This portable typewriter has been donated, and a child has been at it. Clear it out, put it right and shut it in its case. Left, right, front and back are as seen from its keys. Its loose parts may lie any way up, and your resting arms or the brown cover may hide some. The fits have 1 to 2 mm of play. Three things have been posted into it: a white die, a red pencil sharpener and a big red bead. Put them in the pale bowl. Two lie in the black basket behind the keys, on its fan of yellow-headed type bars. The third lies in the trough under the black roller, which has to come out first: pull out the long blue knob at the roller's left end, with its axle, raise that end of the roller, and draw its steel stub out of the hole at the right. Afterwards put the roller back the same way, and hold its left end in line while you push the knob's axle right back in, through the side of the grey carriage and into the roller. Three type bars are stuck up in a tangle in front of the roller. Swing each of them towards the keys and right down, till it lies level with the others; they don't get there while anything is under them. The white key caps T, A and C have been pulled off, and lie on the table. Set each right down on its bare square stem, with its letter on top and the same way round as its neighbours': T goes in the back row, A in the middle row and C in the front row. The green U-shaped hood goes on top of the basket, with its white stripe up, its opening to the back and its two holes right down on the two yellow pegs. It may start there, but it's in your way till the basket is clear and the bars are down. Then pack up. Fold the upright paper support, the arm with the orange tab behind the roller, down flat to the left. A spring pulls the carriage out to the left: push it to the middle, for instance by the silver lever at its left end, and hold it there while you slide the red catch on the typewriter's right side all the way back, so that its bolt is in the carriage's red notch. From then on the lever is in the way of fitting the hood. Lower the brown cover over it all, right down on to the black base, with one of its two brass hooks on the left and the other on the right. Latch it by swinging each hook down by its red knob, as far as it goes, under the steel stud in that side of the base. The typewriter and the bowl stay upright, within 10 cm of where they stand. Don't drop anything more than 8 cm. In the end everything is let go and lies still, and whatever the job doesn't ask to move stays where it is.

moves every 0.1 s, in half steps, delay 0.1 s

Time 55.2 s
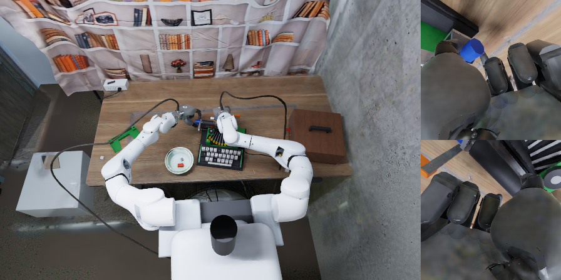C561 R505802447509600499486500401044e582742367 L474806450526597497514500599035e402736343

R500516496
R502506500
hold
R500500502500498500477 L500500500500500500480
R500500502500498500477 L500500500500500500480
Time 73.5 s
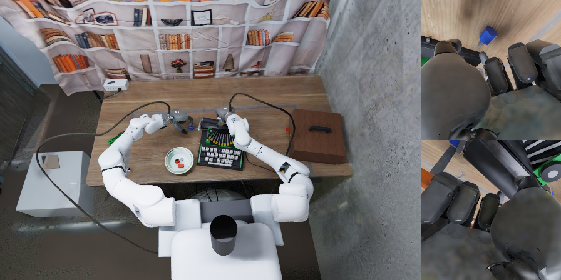C561 R505800446488599501487500401026e587757352 L460813444519598491532503595036e401727348

L506502526502488494500
L510502525500490494500
L509504521500492496500
L505502518500494496500
L505502516500494496500
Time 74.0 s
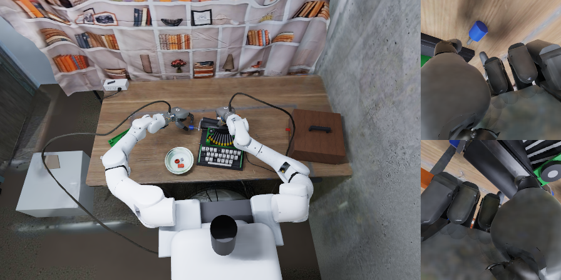C561 R505800446488599501487500401026e587757352 L462814450523597494524501597036e403729350

L503502516500494498500
L505502516500494498500
L505500516500494496500
L503500508
hold
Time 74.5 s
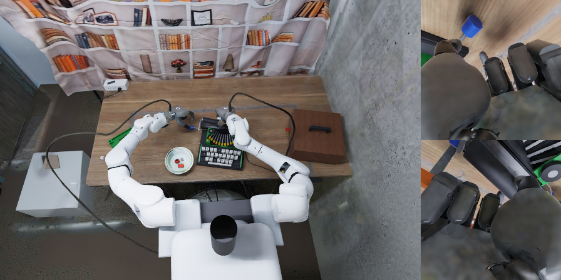C561 R505800446488599501487500401026e586756352 L463814453525597495520500598036e406731351

hold
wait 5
R500504500498500496500 L500530502500496500500
R498508502499500490500 L500560504500494500500
R496506502499500492500 L498558498
R494508500499498490500 L496546494
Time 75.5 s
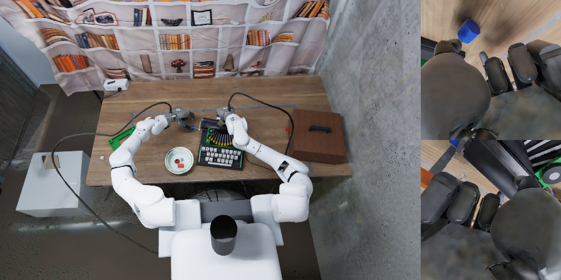C561 R505801446492600500487499401026e585756354 L464822454526596496518500598036e409734352

R496510500499498488500 L496538498
R494510500499498486500 L498530496
R496510500499500486500 L498518496
R496510500499500486500 L496506500500498502479
R494512500499498486500 L498504498500500500479
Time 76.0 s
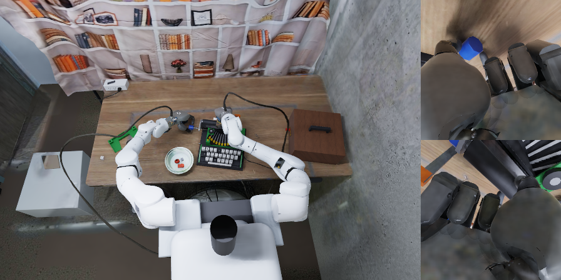C561 R505803447503600499487499401026e581754357 L463826454526597496517499599026e412736353

R494508500499498490500 L500504496500500500493
R496502500 L498504498500500502495
L498472496500500502495
L496442496500500500495
L500442504502500498505
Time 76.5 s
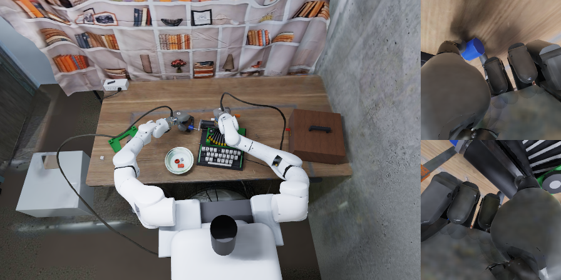C561 R505804446507600498487499401026e579753359 L462823452525597495516501599024e409735351

L502444504
L498448498500498500500
L494448502
L498454502
L500464500502498500500
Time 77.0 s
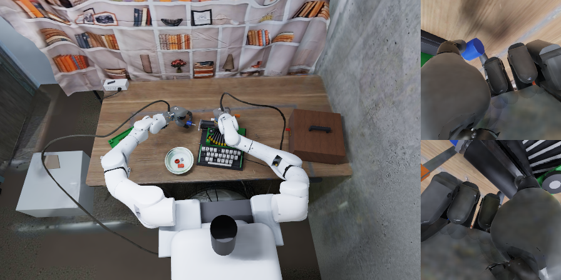C561 R505804446508600498487499401026e579752359 L461812452525597496516500599024e401729348

Re505490508 L496470500
Re505490508 L500478500
L506484502
L510486501
L512484501
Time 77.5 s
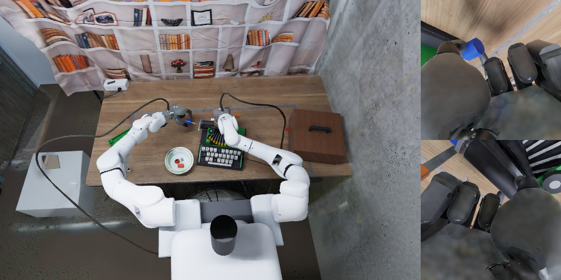C561 R505804446508600498487499401026e580751360 L462808451525597496514500599024e399727346

L512484501
L510484501
L506490500
L502494502
L498494504
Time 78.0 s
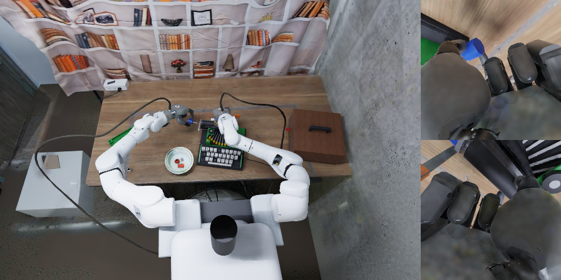C561 R505804446508600498487499401026e580751360 L464806451525597496515500599024e398727346

L498494504
L500496504
L500496502
hold
hold
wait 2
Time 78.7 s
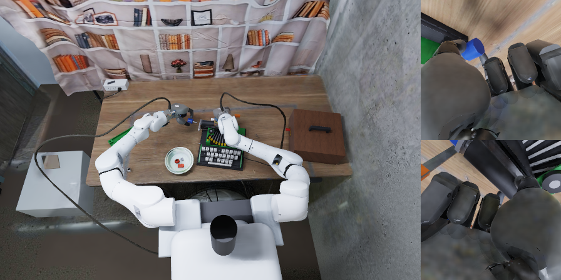C561 R505804446508600498487499401026e580751360 L463805451525597497514500599024e398727345

hold
L506498498500490500500
L510496497500480500500
L515498491500488498500
R500500500500500502500 L517498489500490498500
L510498495500484500500
L515498493500490500500
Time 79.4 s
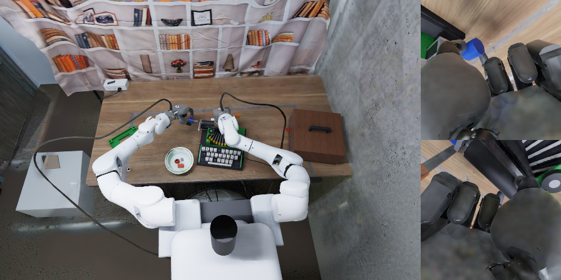C561 R505804446507600498487499401026e580751360 L465804452525597501499499600024e396727342

L519500493
L514502497
L516502497
L516502495
L514502495
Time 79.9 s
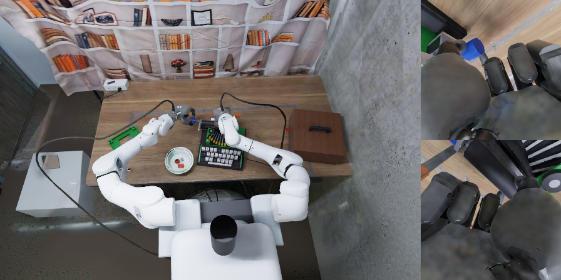C561 R505804446507600498487499401026e580751360 L468804451526597501498499600024e396727342

L519502493
L519502493
Re506492506 L525502492
Re506490506 L529502490
L527502490
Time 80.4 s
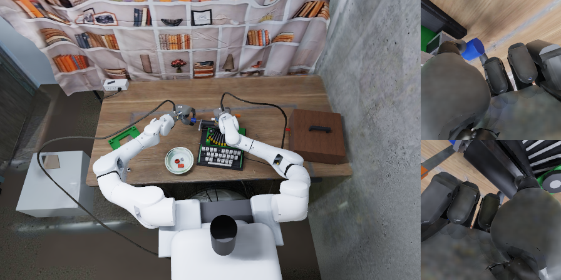C561 R505804447507600498487499401026e581751360 L469804451525597502496499600024e396728342

L531502490
R496498500 L535502488
R496498500 L537502488498506496500
R500500500 L500500500500500500500
L500500500
